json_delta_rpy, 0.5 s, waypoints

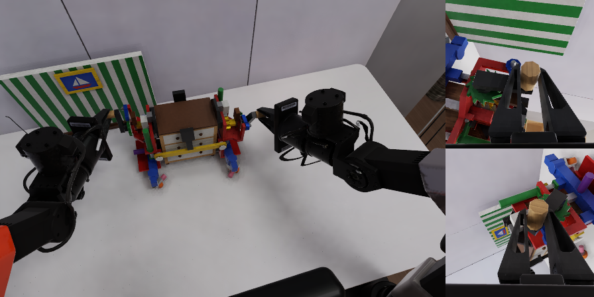R 418 -159 163, 84 35 -41, -44 2 -90, 16. L 490 166 178, 91 -36 -21, 22 -2 97, 15. Camera 58 25 663, 51 -13 -85, -26 -97 0

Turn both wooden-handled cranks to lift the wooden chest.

{"right": {"position": {"x": 0.2, "y": -1.7, "z": -0.2}, "rotation": {"roll": 0.0, "pitch": 0.3, "yaw": -0.3}, "grip": 0.00}, "left": {"position": {"x": 5.2, "y": 0.2, "z": -3.7}, "rotation": {"roll": 0.3, "pitch": 6.1, "yaw": 0.0}, "grip": 0.00}}
